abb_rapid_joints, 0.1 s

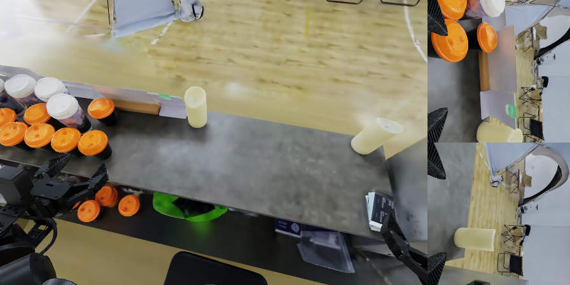R joints 23 -8 -53 -160 -31 62 37, 377 -346 181, 94 23 -26, 24 -97 1, 95. L joints 22 1 62 -164 13 73 -46, 316 442 144, 92 6 -39, 6 -100 -3, 95. Camera 162 52 678, 46 12 -88, 26 -97 0
T_ROB_R: MoveAbsJ [23.1,-8.3,-52.9,-159.9,-30.9,62.2,36.5], vmax, fine, tool0;
T_ROB_R: g_MoveTo 94.6;
T_ROB_L: MoveAbsJ [21.8,1.4,62.4,-164.3,12.7,73.3,-46.2], vmax, fine, tool0;
T_ROB_L: g_MoveTo 94.6;

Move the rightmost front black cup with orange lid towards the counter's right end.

T_ROB_L: MoveAbsJ [43.8,0.8,50.0,-161.9,44.3,47.5,-3.3], vmax, fine, tool0;
